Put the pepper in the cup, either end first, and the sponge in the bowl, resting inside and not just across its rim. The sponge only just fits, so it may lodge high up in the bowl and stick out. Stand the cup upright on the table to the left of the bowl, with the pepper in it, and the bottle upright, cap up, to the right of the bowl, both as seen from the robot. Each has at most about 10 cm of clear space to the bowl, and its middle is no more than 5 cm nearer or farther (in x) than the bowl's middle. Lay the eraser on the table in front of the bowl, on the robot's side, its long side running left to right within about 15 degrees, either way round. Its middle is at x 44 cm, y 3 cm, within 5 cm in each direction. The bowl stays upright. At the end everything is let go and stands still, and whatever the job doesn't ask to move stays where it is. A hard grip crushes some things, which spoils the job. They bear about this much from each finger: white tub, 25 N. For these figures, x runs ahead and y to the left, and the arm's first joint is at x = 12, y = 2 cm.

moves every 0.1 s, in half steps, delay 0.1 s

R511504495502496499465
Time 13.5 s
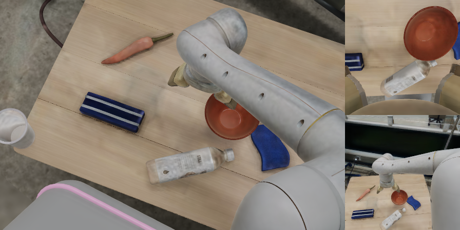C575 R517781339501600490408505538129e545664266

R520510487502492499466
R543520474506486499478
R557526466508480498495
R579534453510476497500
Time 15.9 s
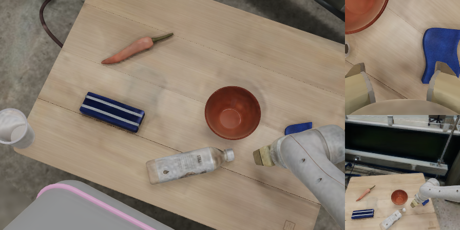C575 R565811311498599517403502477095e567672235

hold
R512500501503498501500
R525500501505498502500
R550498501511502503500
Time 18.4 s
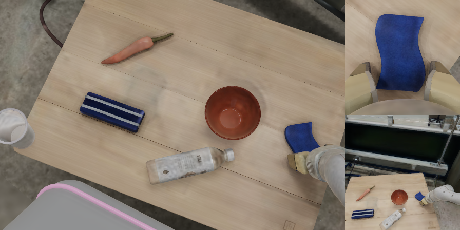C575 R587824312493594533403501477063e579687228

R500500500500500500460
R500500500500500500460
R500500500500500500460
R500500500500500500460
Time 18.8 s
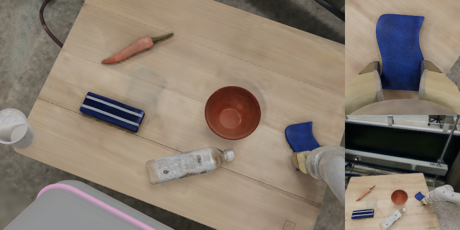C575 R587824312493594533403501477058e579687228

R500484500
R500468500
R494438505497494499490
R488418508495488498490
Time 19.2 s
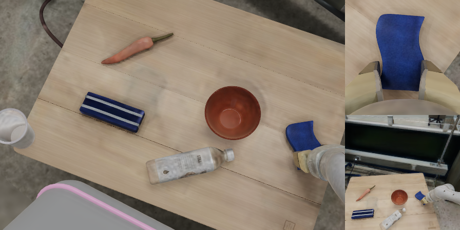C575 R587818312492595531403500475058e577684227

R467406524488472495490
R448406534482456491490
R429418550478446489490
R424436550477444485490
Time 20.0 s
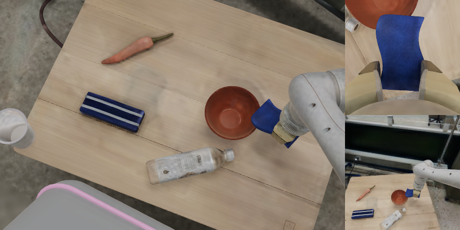C575 R564792326503600499442501419058e563672246

R425476547487444475490
R430484543490448476490
R443504529493458481490
R454520524494468485490
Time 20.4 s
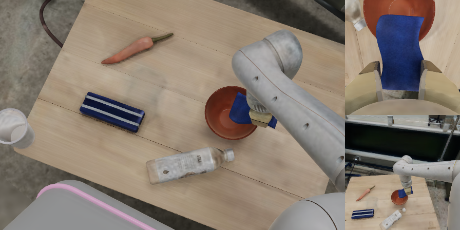C575 R551788334520598496474502404057e556670259

R473528509497482490490
R486532503498492496490
R496520497
R498510496
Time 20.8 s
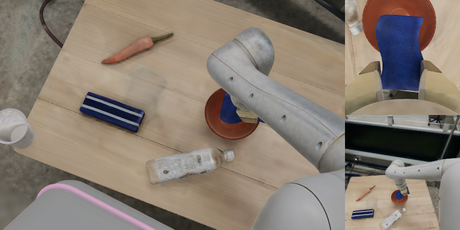C575 R548793336525597497482501402057e553671264

R501504497
R501504497
hold
hold
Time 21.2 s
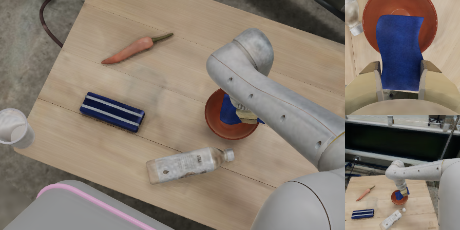C575 R548793336525597497482501402057e553672265

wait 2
R500510500
R500518500
R497536499499500503490
R497550499
R498548496
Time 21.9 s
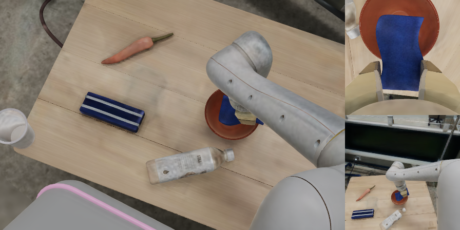C575 R547798336524597497482501402057e554674267

R500540496
R500524500
R500516500
R498506501
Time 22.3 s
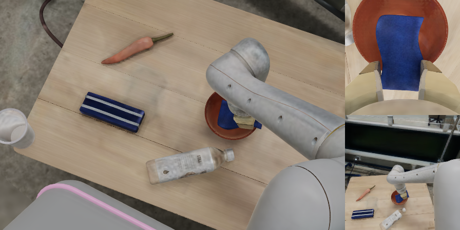C575 R547805336524597496482501402057e555677270

hold
hold
hold
R500500500501500502534
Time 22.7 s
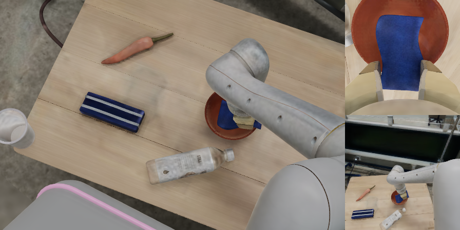C575 R547806336524597496482501402057e555677270

R500498500501500502534
R502498499500500500528
R500498500500500500509
R499484498
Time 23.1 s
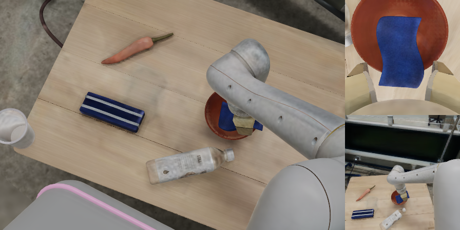C575 R547806336523597497482501402089e555677270

R499470498
R481460485503494514500
R466456473505488527500
R453472452506482538500
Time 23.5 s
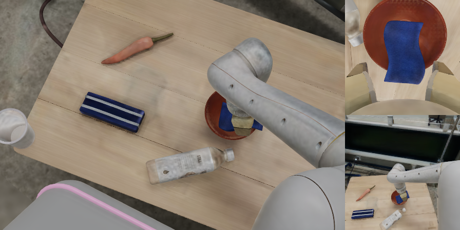C575 R543799333514599498487500401089e557675262

R435494439507478548500
R432506429502478553500
R435506430500478552500
R434508433497478551500
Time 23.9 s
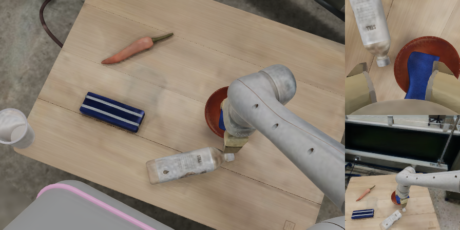C575 R528799320478597500506501400089e565677248

R436508436495480547500
R447508449494484541500
R454506458495488534500
R468504472495490525500
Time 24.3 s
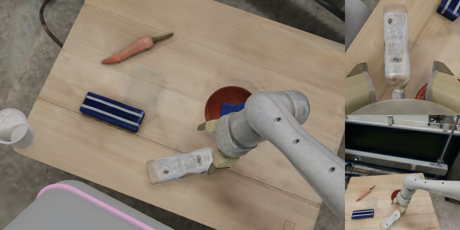C575 R516800309451587491519501402089e573685242

R476502479496492518500
R489502492498498510500
hold
hold
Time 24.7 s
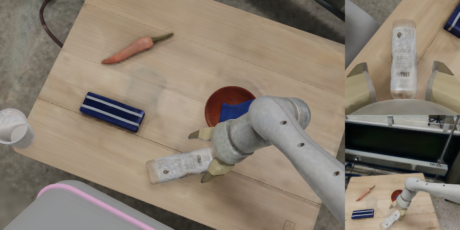C575 R514801306445582488522501403089e576690242

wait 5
R496514500
R491528500
R483556497
R478576496
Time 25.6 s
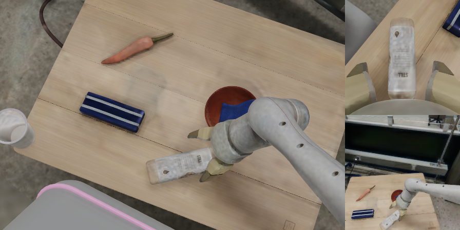C575 R513804307444582489521502402089e577692243

R473574491
R473560491
R480540492
R487526491
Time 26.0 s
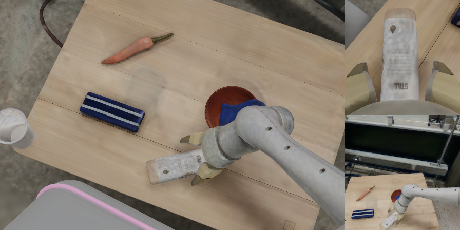C575 R508817306444582489522502402089e578699249

R493512495
R498506496
R499502498
hold
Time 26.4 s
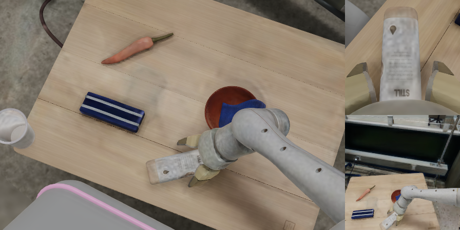C575 R507819306444582489522501402089e578700251

R499502498499500498460
R501502497499500498460
R501502497500500500460
R501504497500500500460
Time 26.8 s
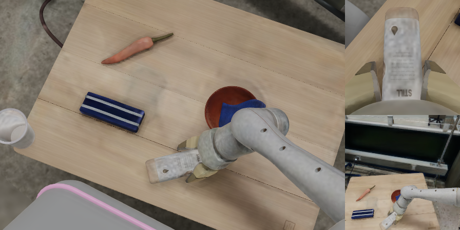C575 R506819306444582488522501402066e578700251

R501504497500500500460
R501504497500500500460
R501504497500500500460
R504490494500498496490
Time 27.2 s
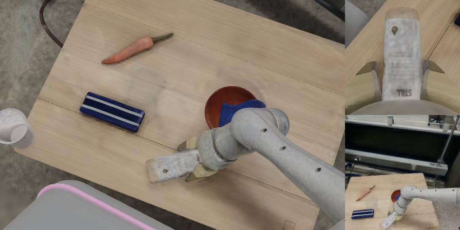C575 R506819306444582489522501402065e578699251

R505478488501498493490
R520458483505494479490
R536444482508490471460
R560436494512486458460
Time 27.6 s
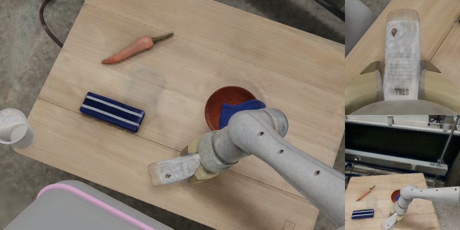C575 R509814303452587488524501403054e575692248

R579440500517486449460
R592446505520486447460
R599452505520488447490
R603460508520490447490
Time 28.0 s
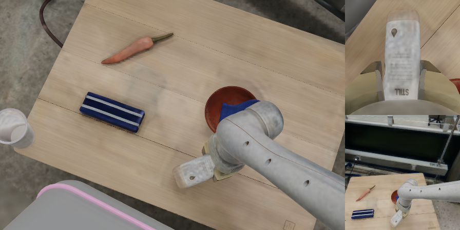C575 R526803303486599496534501406053e564673241

R602462511521488449490
R603468512521488449490
R602472515521490449490
R598478520522488451490
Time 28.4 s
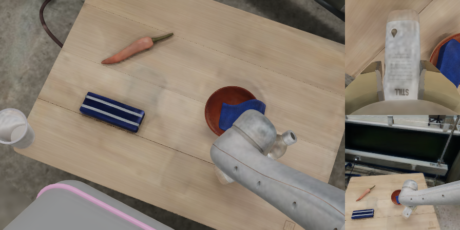C575 R547797305523597512541501409053e556663236

R598482524525488451490
R592488531526488451490
R586494537526486451490
R559508542523486457490
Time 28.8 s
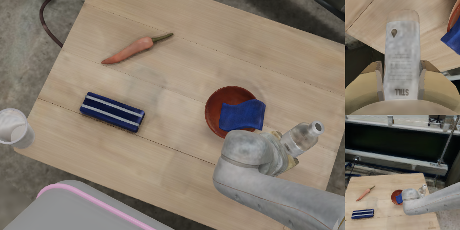C575 R570792313557575535551502414053e555664241

R542520542519486463490
R517534534512488476490
R504544521506494486490
R498534510504498494490
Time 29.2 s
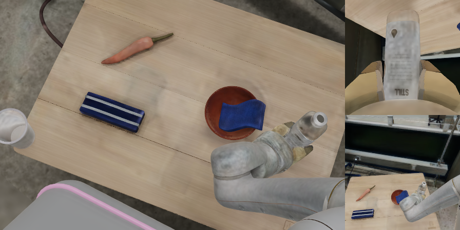C575 R576797320567557547557501418053e558671255

R496526502
R501510497
R501504497
hold
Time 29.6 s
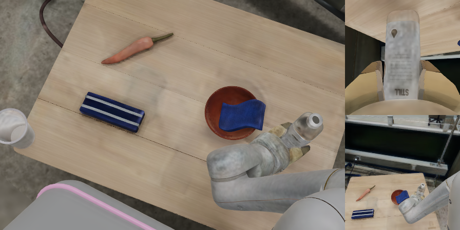C575 R576801320567557547557500418053e559675260

hold
R500498500500500500538
R500498500500500500538
R500498500500500500532
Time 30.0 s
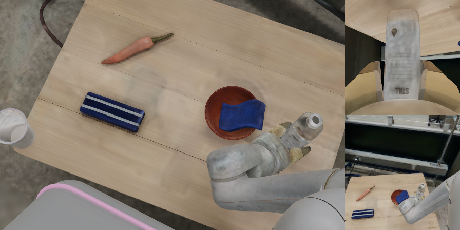C575 R576801320567557547557501418077e558675260

R500498500500500500512
R490488494
R480478488
R460456480
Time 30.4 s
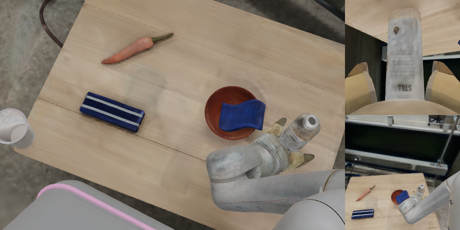C575 R575799318567557547557500418089e558673258

R447440471501498502500
R414454490491498518500
R389476507479498533500
R376496530475494540500
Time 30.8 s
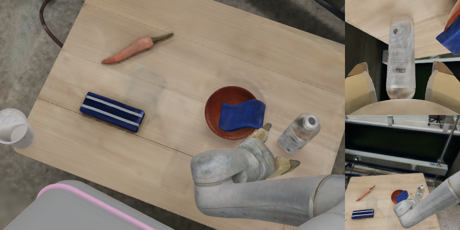C575 R558792314559569541557499418089e552665251

R378510538475490540500
R377520540474484538500
R377520540473478536500
R378522538473470532500
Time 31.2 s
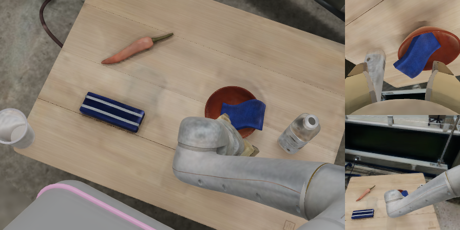C575 R536795320537587532565500424089e549663251

R380524537473464527500
R385524534475456522500
R388524535478450518500
R395524531480444513500
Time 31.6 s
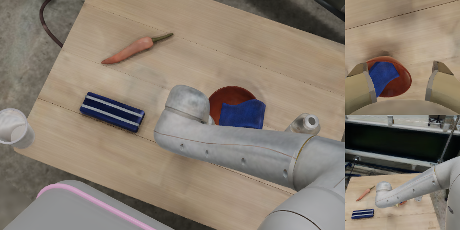C575 R510800328511597520587500451089e547668264

R398522530480440510500
R405520526483438506500
R412520525486436503500
R419520521487434502500
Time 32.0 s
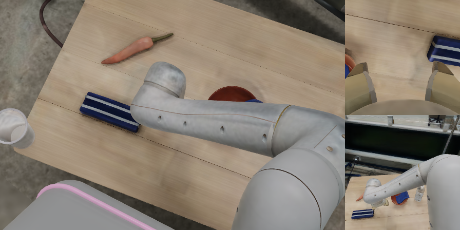C575 R491804333500600509600500495089e543674277

R421518520489434501500
R427516519493434499500
R430514520493432499500
R433514518495432498500
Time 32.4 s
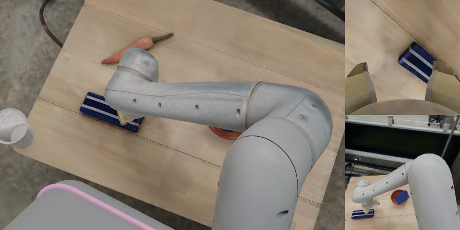C575 R476807337498600502590501545089e536679289

R435514518497434499500
R441514517497436499500
R447512516497438499500
R457510513499448498500
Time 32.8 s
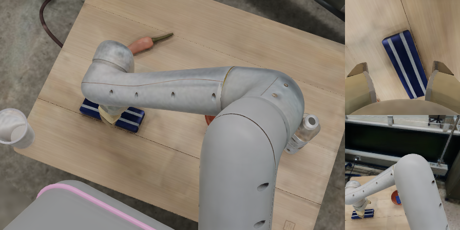C575 R465809340499600499559501581089e529683297

R463508510500456500500
R472506507500468500500
R481504507500478500500
R489502505500488500500
